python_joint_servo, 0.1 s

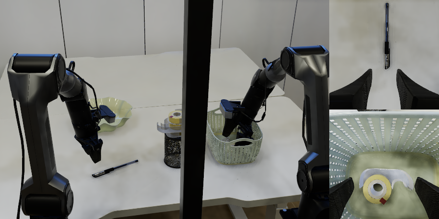R joints 1 119 -72 29 53 -107, 365 -203 40, -3 40 -92, 100 2 -3, 99. L joints -11 94 -52 -10 45 62, 290 226 76, 8 -16 -98, -91 -41 -1, 39. Camera -709 145 737, 88 -11 -47, -12 -99 0
right.servo_j([0.024, 2.069, -1.258, 0.511, 0.920, -1.875])
right.gripper.move(0.099)
left.servo_j([-0.194, 1.638, -0.899, -0.168, 0.778, 1.081])
left.gripper.move(0.039)

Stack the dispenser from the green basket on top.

right.servo_j([0.028, 2.094, -1.246, 0.526, 0.880, -1.899])
left.gripper.move(0.038)
